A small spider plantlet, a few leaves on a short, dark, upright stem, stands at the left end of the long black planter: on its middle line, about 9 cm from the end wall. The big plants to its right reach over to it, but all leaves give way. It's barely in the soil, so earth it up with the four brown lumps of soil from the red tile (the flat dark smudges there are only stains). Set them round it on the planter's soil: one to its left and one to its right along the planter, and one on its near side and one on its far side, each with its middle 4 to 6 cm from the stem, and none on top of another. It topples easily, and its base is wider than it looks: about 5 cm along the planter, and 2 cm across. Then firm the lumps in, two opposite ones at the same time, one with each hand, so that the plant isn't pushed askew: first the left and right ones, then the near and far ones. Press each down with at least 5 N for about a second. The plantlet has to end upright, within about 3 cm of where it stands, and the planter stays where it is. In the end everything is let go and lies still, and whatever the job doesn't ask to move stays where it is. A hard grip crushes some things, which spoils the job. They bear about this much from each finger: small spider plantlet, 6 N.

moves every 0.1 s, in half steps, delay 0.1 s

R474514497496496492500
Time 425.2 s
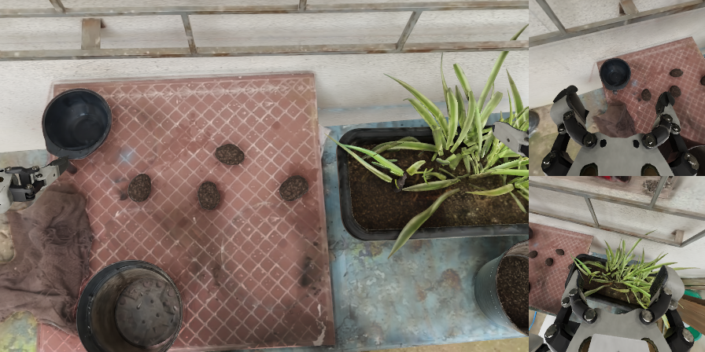C575 R584648314475556579595501530120e619648201 L412675311520557579597498476121e417668190

R446526495493490486500
R448522495495490486500
R450522495493490486493
R442528493493488484493
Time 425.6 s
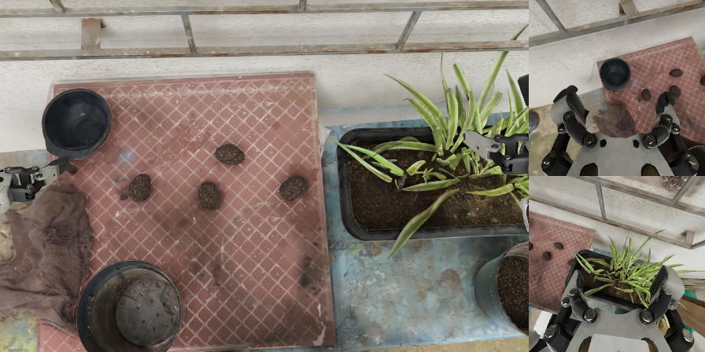C575 R574653313476562574593494536118e621645204 L412675311520557579597498476121e417668190

R434528493493486484495e512472541
R456518494495492490500e512474529
R460516496495492488500
R446524497493488486500
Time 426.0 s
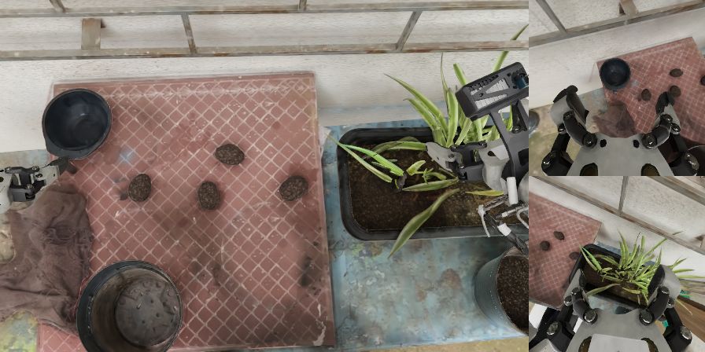C575 R564658312477568570590487542113e621642211 L412675311520557579597498476121e417668190

R432528496493486486500
R456516498496492492500e492494536
R454516496496490492493e492492538
R450524497493488486493
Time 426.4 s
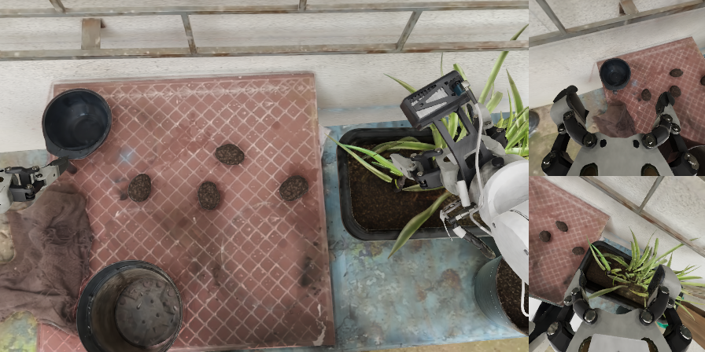C575 R554663311478573565585482549111e618643220 L412675311520557579597498476121e417668190

R432530494491486486500
R454516498496490492500
R454516498496490494500e488486539
R446526497493488488500e481484551
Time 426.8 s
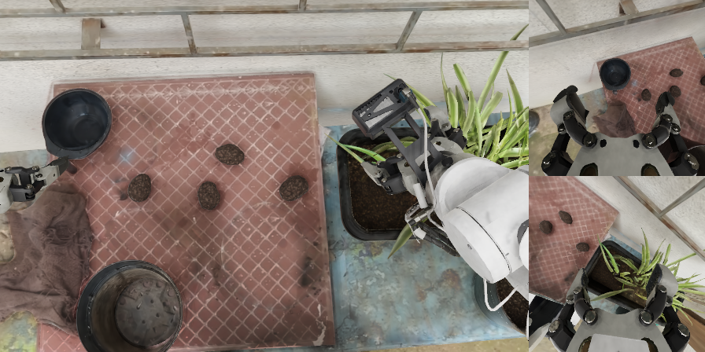C575 R543668309478578559579479557107e612645229 L412675311520557579597498476121e417668190

R436528495491484486500
R456516498496490492500
R456516498496490492492
R446526495491486488492e471482550
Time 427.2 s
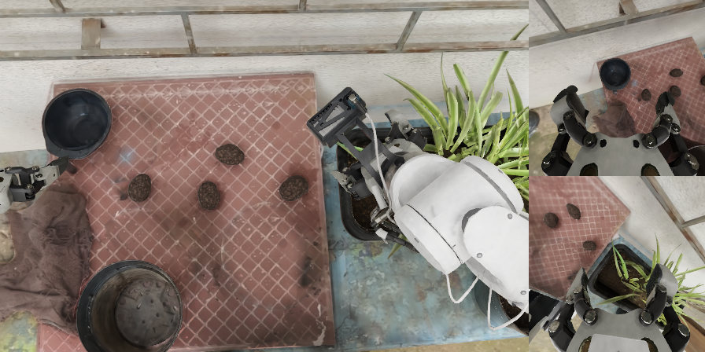C575 R533673309480582554573476564104e607644237 L412675311520557579597498476121e417668190

R432530494491484488495e465476558
R462516502498490492500
R458518498496490492500
R446526497491486490500e460482544
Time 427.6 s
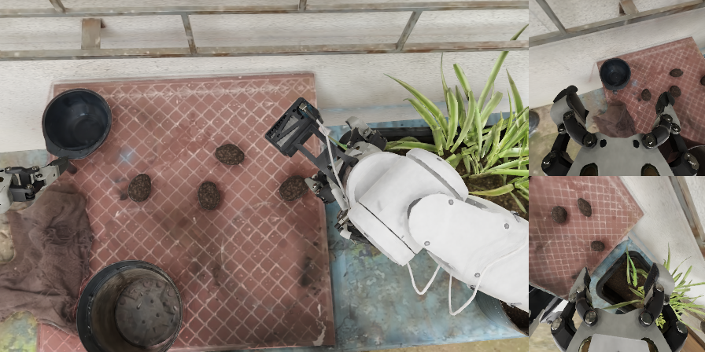C575 R523678308481586548565475572099e600641246 L412675311520557579597498476121e417668190

R432530494491484488500e453476551
R462516502498492492500
R458516496496490494492
R446526497491486490493e454478538
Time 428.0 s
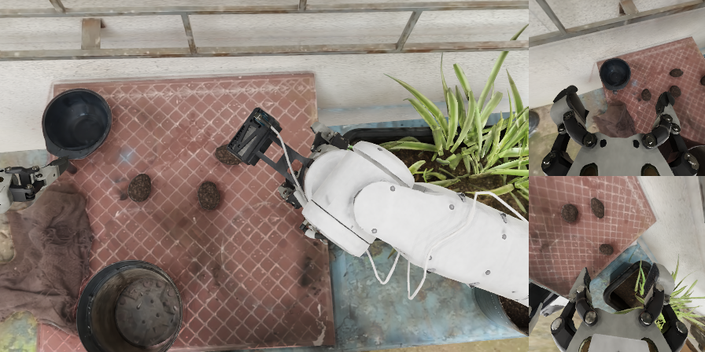C575 R513683307482589542557475578096e592639253 L412675311520557579597498476121e417668190

R432530494489482491500e442472545
R462516502496490492500
R460518498496490492500
R446526495492484492500e447476529
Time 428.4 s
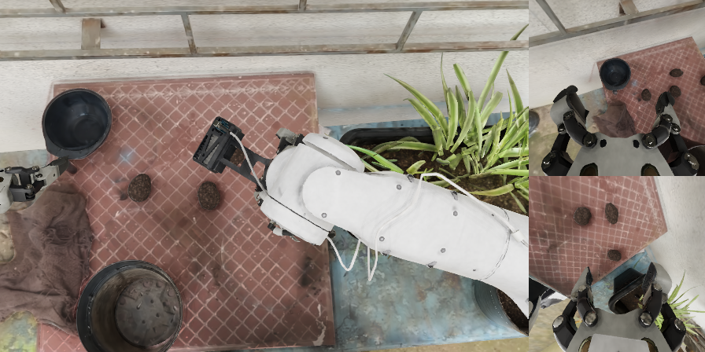C575 R502688306484592535548477585092e583635259 L412675311520557579597498476121e417668190

R433530491490482493500e438470531
R464516504498490492500
R460518500496490494492
R446528497492484492492
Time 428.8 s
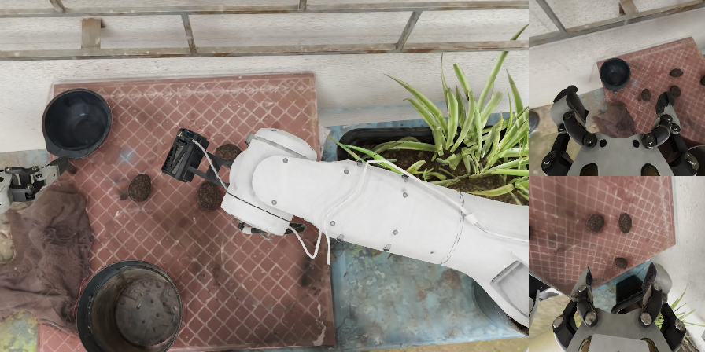C575 R492693305485595528538480590089e572632263 L412675311520557579597498476121e417668190

R431532492490482493495e425474518
R458518496494490496500e453466516
R470524506498490494500
R462544502494486492500
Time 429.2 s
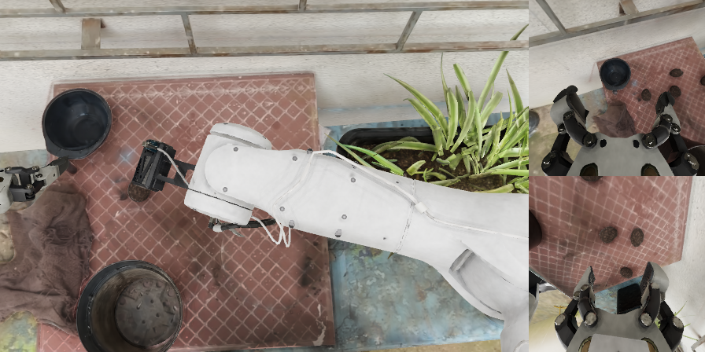C575 R482698304486597521528483595085e561629265 L412675311520557579597498476121e417668190

R453550490490484495500
R470534494492490496500e454492498
R486534499496494496494e470492500
R494534506500494496494
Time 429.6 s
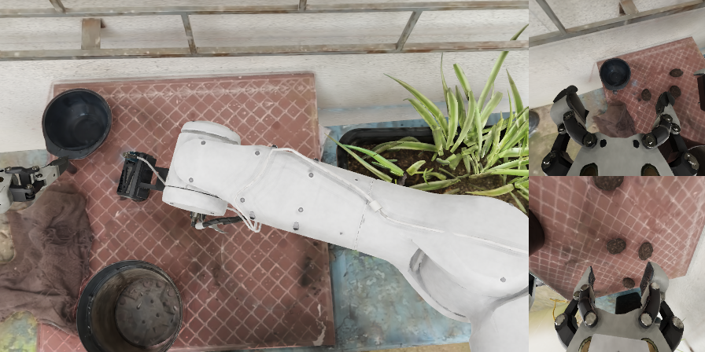C575 R475706303487598514519488598082e552630265 L412675311520557579597498476121e417668190

R496534500498494498500
R496530496496496498500
R496524498498496498500
R496518498
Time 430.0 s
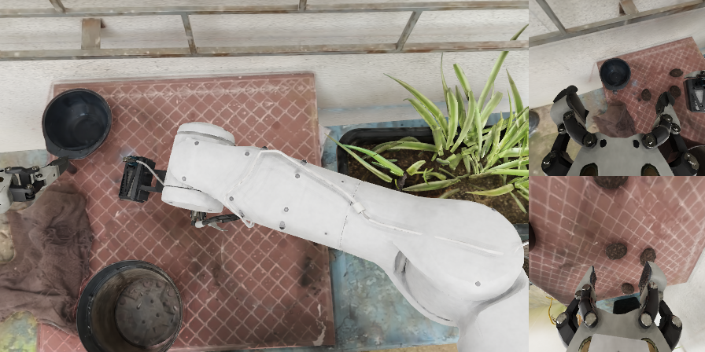C575 R474712303488599512515489598079e548631264 L412675311520557579597498476121e417668190

R498516498498498498500
R498516498
R496514498498498500500
R498514498e490494501
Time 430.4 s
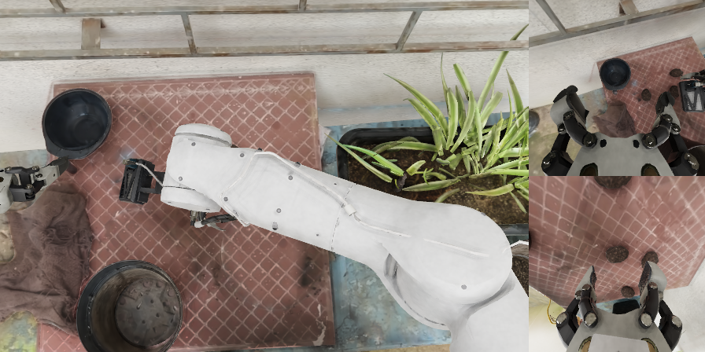C575 R473715303488599511514490599079e546631263 L412675311520557579597498476121e417668190

R498512498498498498500e490494501
R500504504
hold
hold
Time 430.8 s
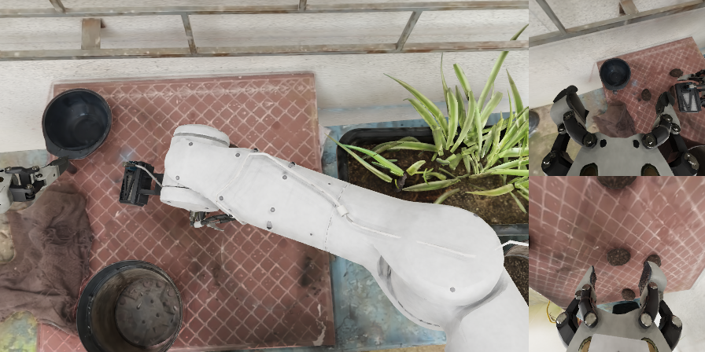C575 R473716303489599510513491599079e544631262 L412675311520557579597498476121e417668190

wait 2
R498520502500502500500
R496538504500506502500
R498544500500506502500
R500540498
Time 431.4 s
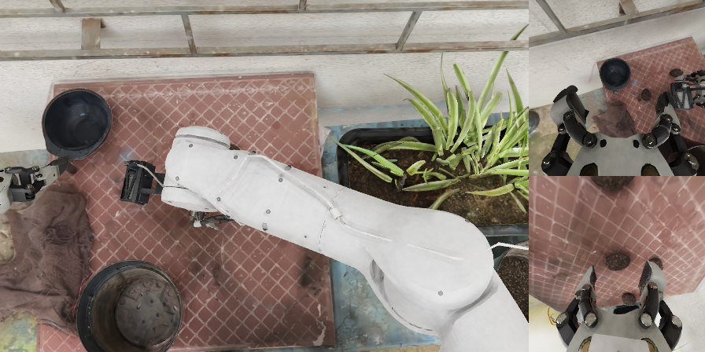C575 R472722304488599511516491598079e542633261 L412675311520557579597498476121e417668190

R500532498
R500526496
R500516498498500500460
R500506498498500500460
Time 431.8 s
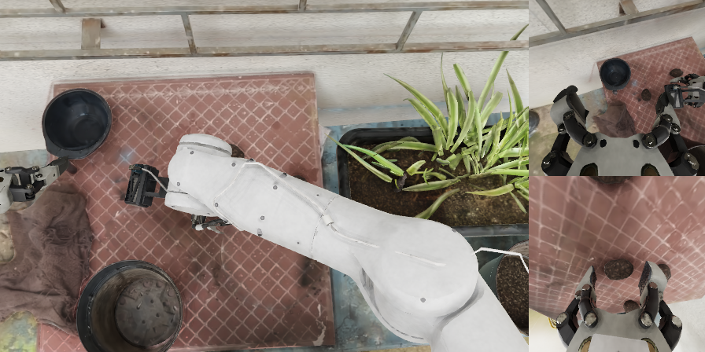C575 R473727304489599511516491598066e540635260 L412675311520557579597498476121e417668190

R498502500500500500472
R498502498500500500489
R498502498500500500489
R500502498500500500489
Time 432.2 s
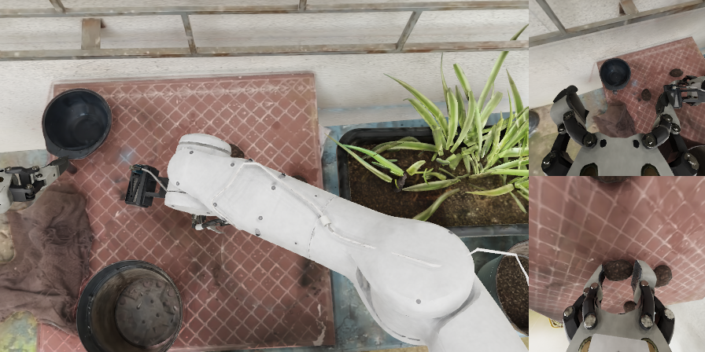C575 R472727304489599511516491598049e540634260 L412675311520557579597498476121e417668190

R500466498500498500490
R502430500500496500490
R509416510502482498490
R517422511502468496490
R531430510502462494490
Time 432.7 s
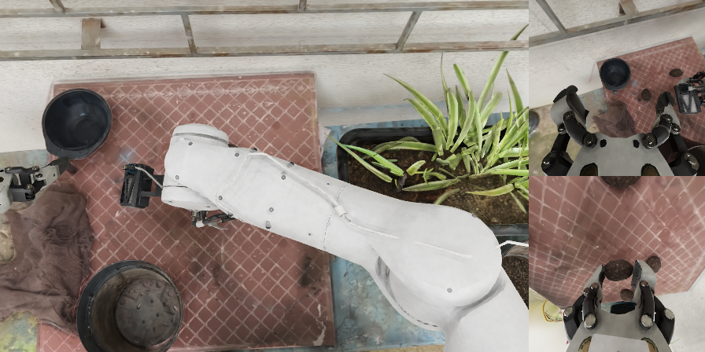C575 R474713303489599508502492600049e546629264 L412675311520557579597498476121e417668190

R541434514504464494490
R555446513504466494490
R561456513502464496490
R569468514502464496490
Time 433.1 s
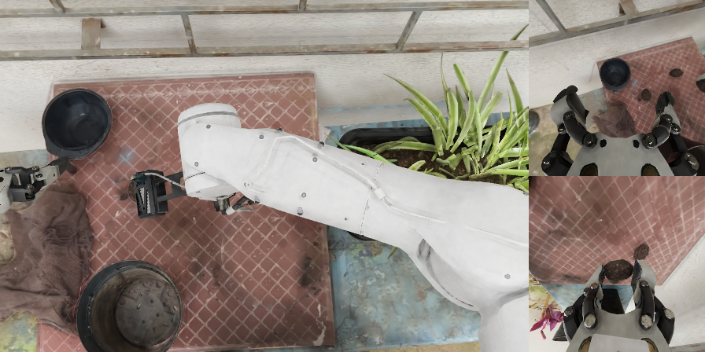C575 R483703304491599506474492596049e556622267 L412675311520557579597498476121e417668190

R573472516502464494490
R575476514502464494490
R573478514502466496490
R573480512502466496490
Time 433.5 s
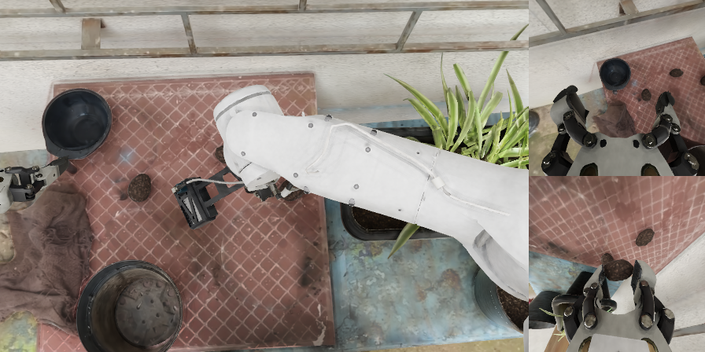C575 R498698307493600504448493585049e568615268 L412675311520557579597498476121e417668190

R573478512502464496490
R571478512500464496490e528388501
R577476518502464494490
R589472523505462490490e507376490
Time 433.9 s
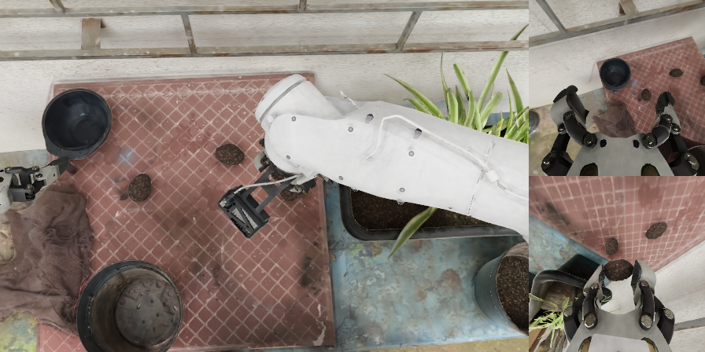C575 R510695308493600502427494568049e576603268 L412675311520557579597498476121e417668190

R589472519503462490490e515410483
R581474518502464494490
R577476514502466496490
R575478510500466496490e521450481
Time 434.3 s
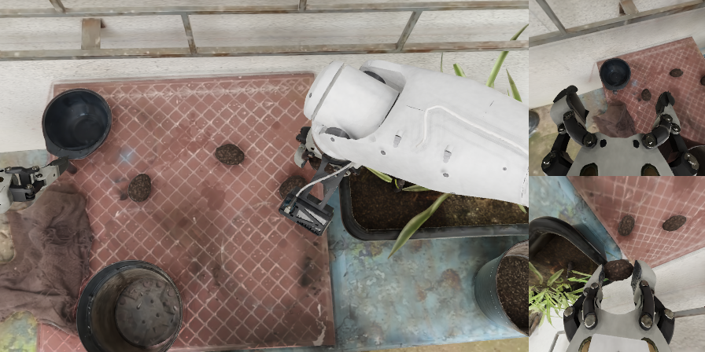C575 R526691311497600501410497544049e580588265 L412675311520557579597498476121e417668190

R571478510500464496490e505438480
R579476516502464494490
R577478512500464496490
R571484512500468496490
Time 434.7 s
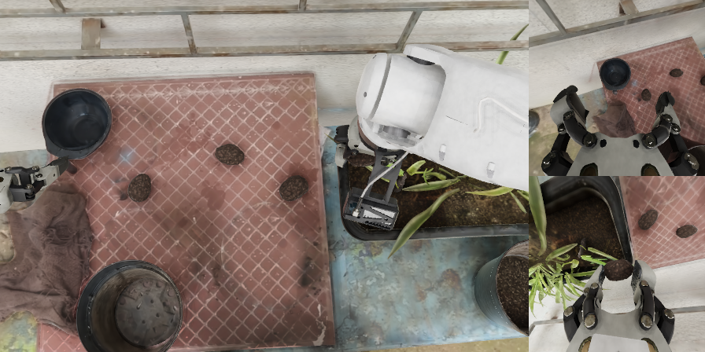C575 R540687312499600500402499517049e583579261 L412675311520557579597498476121e417668190

R561490511500474496490
R548494508500480498490
R532506508500486500490
R518516505500490500490
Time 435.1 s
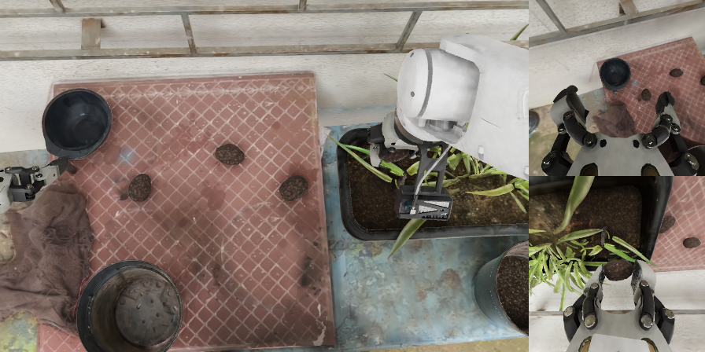C575 R549687314500600499400500501049e585577259 L412675311520557579597498476121e417668190

R512522501500492498490
R510520501500492498490
R508514502500494500490
R506512502500496500490
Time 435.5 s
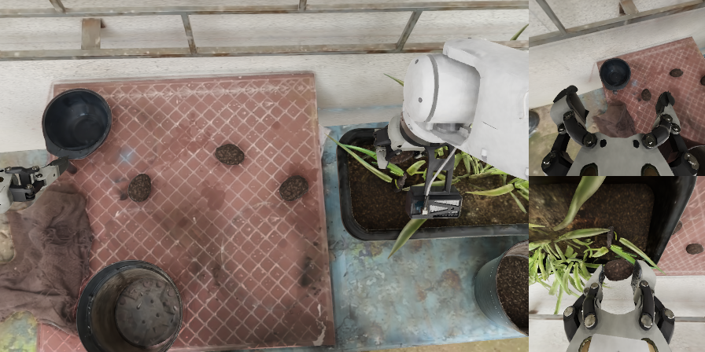C575 R551690314501600499400501495049e585578260 L412675311520557579597498476121e417668190

R506512502500494500490
R506512502
R506510502500496500490
R504508502
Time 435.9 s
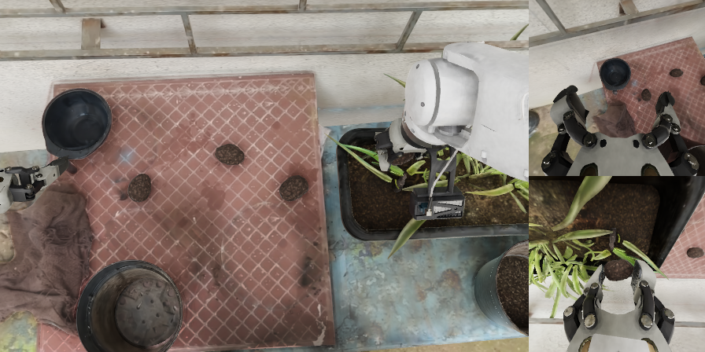C575 R552693314501600499400501492049e585579260 L412675311520557579597498476121e417668190

R504504502
R502500502
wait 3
R504520506
R511542509
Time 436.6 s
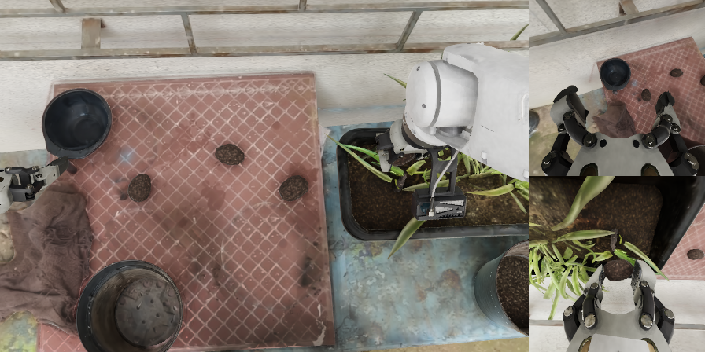C575 R552694315501600499400501492049e585581261 L412675311520557579597498476121e417668190

R508550502
R502548498
R498538498
R498530498
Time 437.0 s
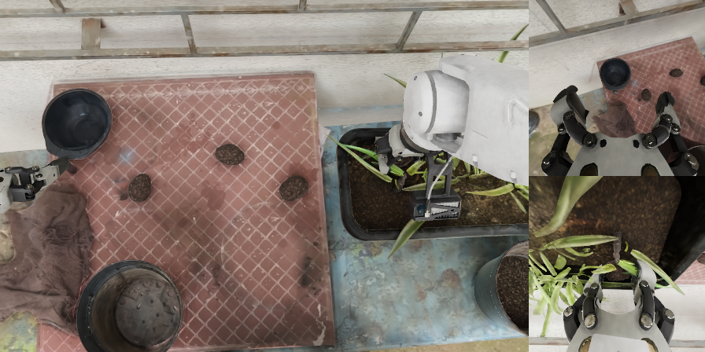C575 R554703315501600499400501492049e584586263 L412675311520557579597498476121e417668190

R498522500
R498516498
R498508498500500500514
R496504500500500500513
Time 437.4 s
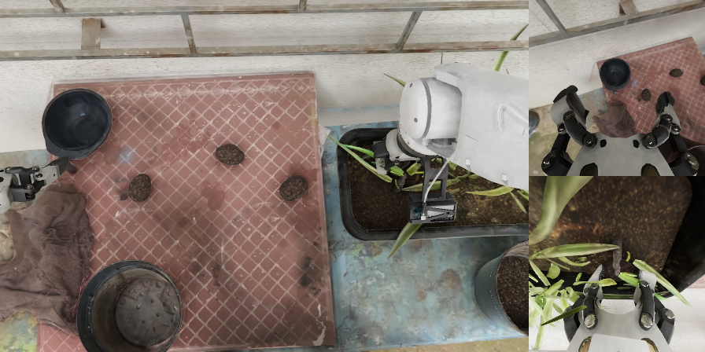C575 R554706315501600499400501492052e584589264 L412675311520557579597498476121e417668190

R498502500500500500509
hold
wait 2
R498466500
R498432500
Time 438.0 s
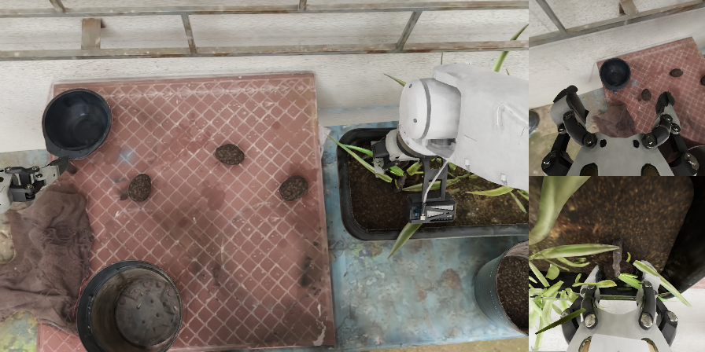C575 R553705314501600498400501491061e584587263 L412675311520557579597498476121e417668190

R492414506
R484416507504504502500
R488450505
R498482502
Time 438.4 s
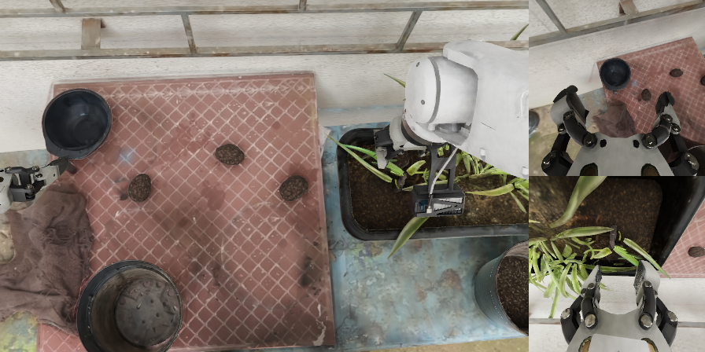C575 R551690316500600500400500493061e585580261 L412675311520557579597498476121e417668190

hold
hold
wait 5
R494464502
R488428503500502500500
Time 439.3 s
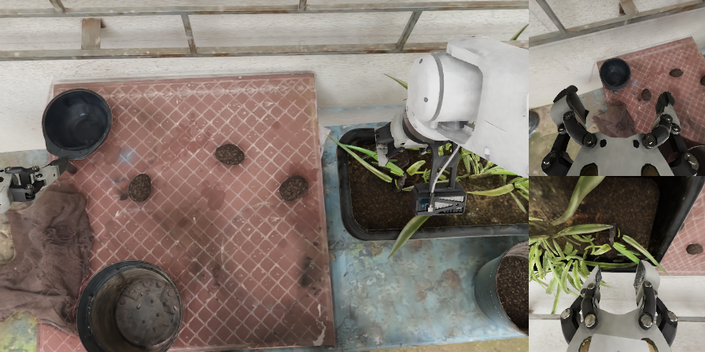C575 R552688315501600499400501494061e585578260 L412675311520557579597498476121e417668190

R461450512506506502500
R435494513506508504500
R424518506504506506500
R450514505
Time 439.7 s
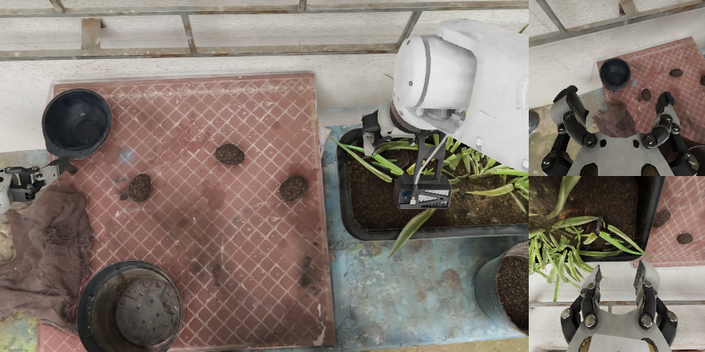C575 R542683317498600503400498500061e582576260 L412675311520557579597498476121e417668190

R450514507502504502507
R438520511504508504507
R424526508506508506500
R450520505504504502500
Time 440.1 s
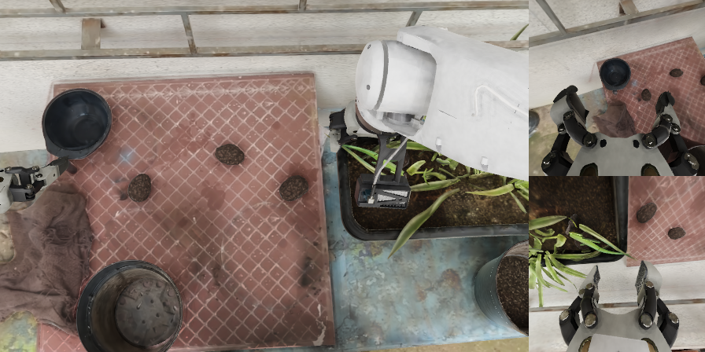C575 R531686319496600506400496506067e577580263 L412675311520557579597498476121e417668190

R448518505502504504500
R436520509504508504500
R424526506504508504500
R446518503502504504500
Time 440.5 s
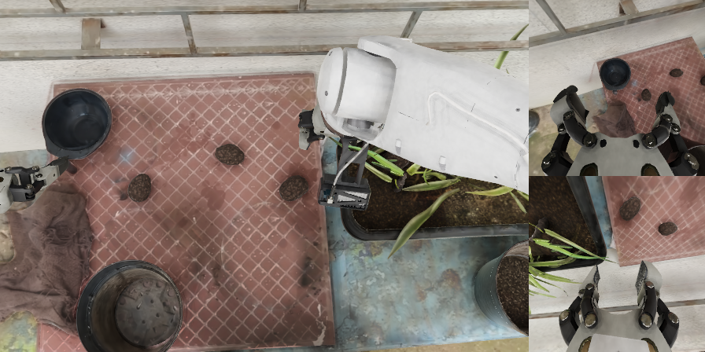C575 R519690321495599509401494511067e572585266 L412675311520557579597498476121e417668190

R448518505502504504505
R438520511506508504505
R424526506504508506500
R448520503502504504500e458514504
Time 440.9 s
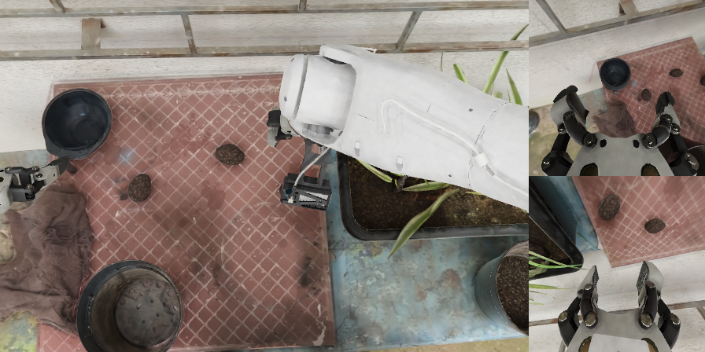C575 R508693323492599513402490516072e565590268 L412675311520557579597498476121e417668190

R448518505502504504500e454512502
R441520513506506504500
R428524508504508506500
R448520501502506504500
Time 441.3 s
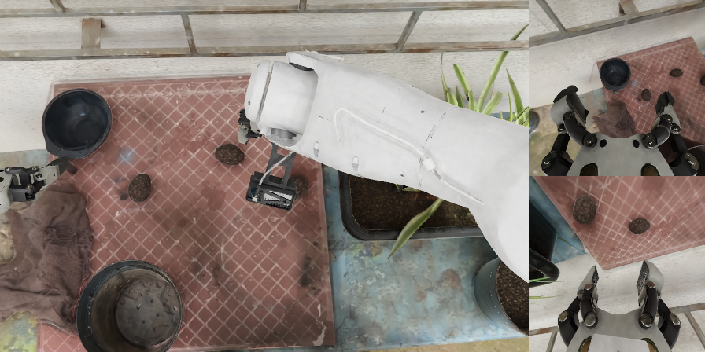C575 R497697324490598516403487520072e556595269 L412675311520557579597498476121e417668190

R452528502502506504506
R446540507504508506506e448534497
R440546501504506506500e444540493
R462532502504504502500
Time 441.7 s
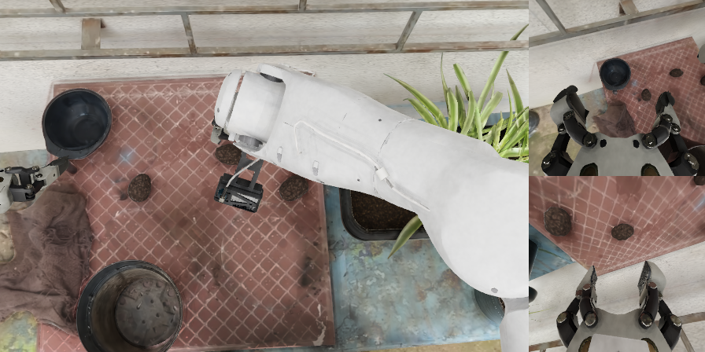C575 R487703326487597519405483525077e549601268 L412675311520557579597498476121e417668190

R478534501
R486538501500504502500
R488540497
R490532497502502502500
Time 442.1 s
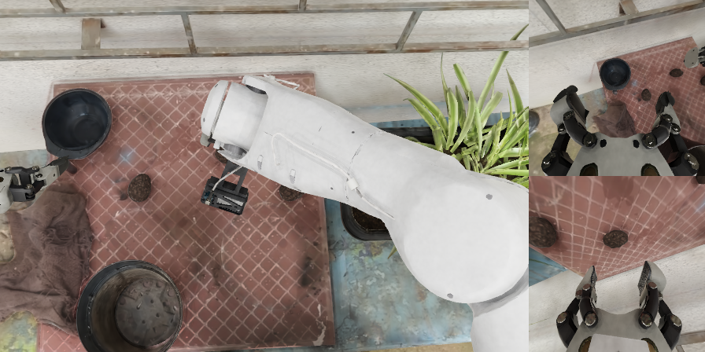C575 R484710326487597520406482528077e544608268 L412675311520557579597498476121e417668190

R490524499
R490520499
R492518498500500502500
R494516496
